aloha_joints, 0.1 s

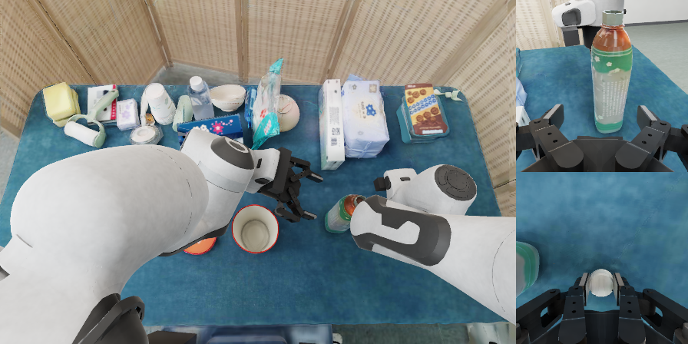R joints 3 11 -11 -152 7 162 -70, 413 -321 33, -1 0 -100, 18 -98 0, 28. L joints -25 21 2 -128 -89 120 101, 441 -134 134, -13 -89 -44, -99 15 -2, 85. Camera 222 1 828, 37 1 -93, 8 -100 2
[-0.441, 0.365, 0.028, -2.237, -1.546, 2.089, 1.768, 1.00, 0.046, 0.192, -0.190, -2.651, 0.117, 2.825, -1.218, 0.33]

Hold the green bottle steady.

[-0.423, 0.319, 0.038, -2.282, -1.515, 2.042, 1.751, 1.00, 0.025, 0.223, -0.173, -2.648, 0.142, 2.859, -1.264, 0.50]
